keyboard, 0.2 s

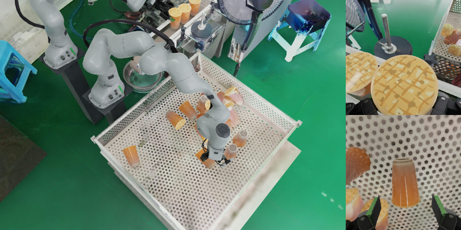R 217 1453 511, -3 100 0, -81 -2 -59, 88. L 24 1276 1414, 81 52 -26, -29 -2 -96, 79. Camera 1399, 0 88 47, 100 0 0

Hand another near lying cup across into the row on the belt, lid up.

R> f8 s1 x1 L> f6 x41
